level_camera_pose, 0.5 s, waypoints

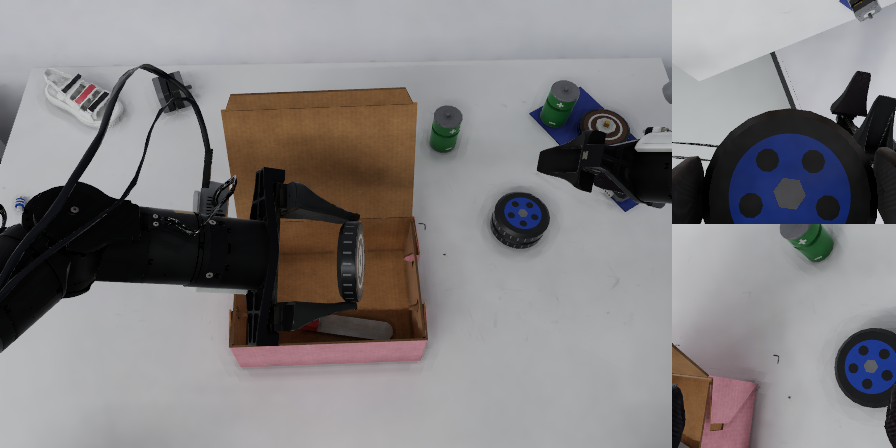R 240 518 354, -51 69 52, 84 53 12, 83. L -7 474 231, 87 47 14, 3 -34 94, 70. Camera 706, -2 87 49, 100 2 0
R560629338449569552584553512083 L498618308587547514503466594070

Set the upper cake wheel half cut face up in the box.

R547623325434559547569572508087 L506610303595531502502489599029
